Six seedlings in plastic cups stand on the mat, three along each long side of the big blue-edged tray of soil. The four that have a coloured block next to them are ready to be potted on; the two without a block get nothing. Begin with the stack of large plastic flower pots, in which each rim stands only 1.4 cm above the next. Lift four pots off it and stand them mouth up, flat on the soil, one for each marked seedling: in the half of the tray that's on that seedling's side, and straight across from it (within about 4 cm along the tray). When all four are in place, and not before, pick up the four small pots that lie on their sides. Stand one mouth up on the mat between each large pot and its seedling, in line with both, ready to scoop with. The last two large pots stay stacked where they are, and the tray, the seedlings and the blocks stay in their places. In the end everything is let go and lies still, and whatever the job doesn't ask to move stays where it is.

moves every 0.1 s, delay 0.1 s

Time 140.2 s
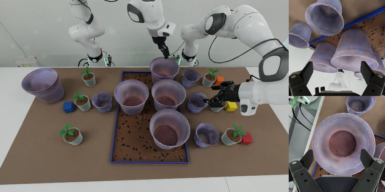C554 R533635428531593517532506406088e416561489 L583642359455574550438514423088e614596440

done
